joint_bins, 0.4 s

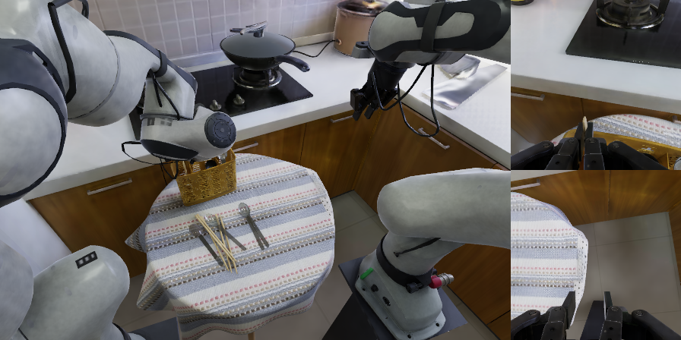R joints -9 -42 -5 -157 3 122 -14, 349 -398 304, 15 8 -99, 1 -100 -7, 35. L joints 29 -7 -66 -146 76 148 -121, 469 114 199, 68 25 -69, 32 -95 -3, 5. Camera -197 92 791, 65 -21 -73, -30 -95 0

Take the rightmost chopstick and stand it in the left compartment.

128 128 128 128 128 128 128 101 128 131 128 128 131 126 126 55
